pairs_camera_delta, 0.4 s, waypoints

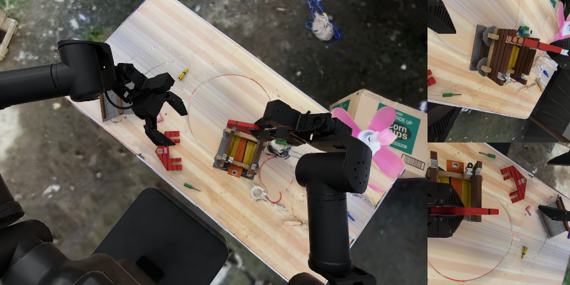R 130 -39 766, -47 -1 88, 32 -93 16, 12. L -99 -32 800, 55 53 65, -27 85 -46, 108. Camera 985, 0 -18 -98

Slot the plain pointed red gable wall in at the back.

R: position x=+0 y=+1 z=+8 rotation rx=-0.1 ry=+0.1 rz=-0.1 grip=-12 | L: position x=+0 y=+0 z=+0 rotation rx=+0.1 ry=+0.1 rz=+0.0
